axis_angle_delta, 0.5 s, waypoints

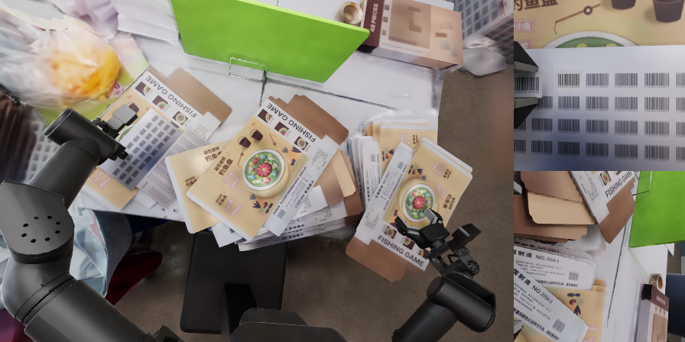R 355 -432 218, 75 32 -58, 36 -93 -4, 107. L 421 546 53, -1 1 -100, -48 -88 -1, 25. Camera 298 197 939, 15 -15 -98, 13 -98 17

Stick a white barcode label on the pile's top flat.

left position: -1.9 -8.5 8.5; rotation: -0.45 -0.65 -0.61 1.4; gripper: 2.1
